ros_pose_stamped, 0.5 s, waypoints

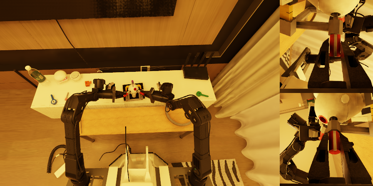R 446 -35 157, 38 87 -30, -24 -22 -95, 15. L 436 84 158, 5 -98 -20, 29 -17 94, 15. Camera 34 -14 982, 45 0 -89, -1 -100 0
right_pose: {position: {x: 0.4463, y: -0.0348, z: 0.1571}, orientation: {x: -0.776, y: 0.219, z: -0.083, w: 0.586}}
right_gripper: {position: 0.0150}
left_pose: {position: {x: 0.4361, y: 0.0835, z: 0.1576}, orientation: {x: 0.763, y: 0.129, z: -0.074, w: 0.629}}
left_gripper: {position: 0.0147}

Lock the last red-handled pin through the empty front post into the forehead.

right_pose: {position: {x: 0.4463, y: -0.0348, z: 0.1571}, orientation: {x: -0.776, y: 0.218, z: -0.083, w: 0.586}}
right_gripper: {position: 0.0000}
left_pose: {position: {x: 0.4359, y: 0.0836, z: 0.1567}, orientation: {x: 0.756, y: 0.130, z: -0.072, w: 0.638}}
left_gripper: {position: 0.0000}
